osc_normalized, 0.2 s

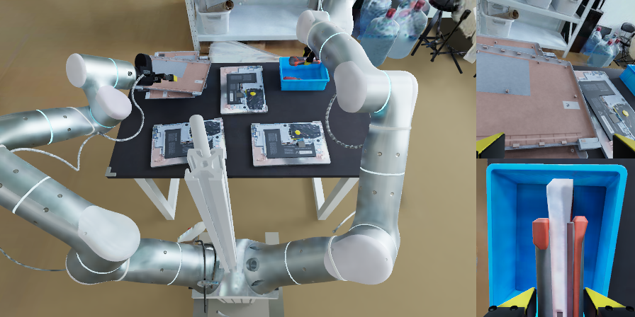R 867 -323 153, 17 18 -97, -98 -6 -18, 36. L 705 281 196, 58 -50 -64, -33 -87 37, 85. Camera -143 -33 970, 51 2 -86, 0 -100 -2

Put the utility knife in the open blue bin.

[0.159, -0.027, -0.031, 0.004, -0.018, -0.057, 1.00, 0.000, 0.000, 0.000, 0.000, 0.000, 0.000, -1.00]
